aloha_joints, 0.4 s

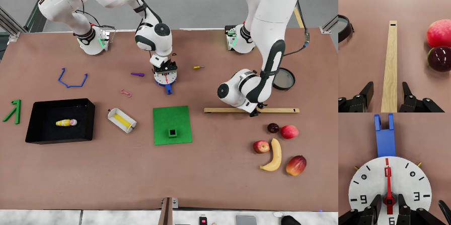R joints 48 25 16 -124 -10 148 63, 229 -15 50, -2 -1 -100, 17 -99 0, 32. L joints -38 30 18 -126 47 124 -148, 480 535 47, 0 77 -64, 100 0 -1, 51. Camera 819 26 939, -33 -2 -94, 0 100 -2
[-0.668, 0.520, 0.313, -2.200, 0.823, 2.167, -2.589, 0.56, 0.829, 0.438, 0.286, -2.161, -0.180, 2.577, 1.095, 0.36]

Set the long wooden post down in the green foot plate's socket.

[-0.644, 0.583, 0.347, -2.196, 0.857, 2.244, -2.602, 0.56, 0.823, 0.381, 0.297, -2.163, -0.156, 2.523, 1.105, 0.36]
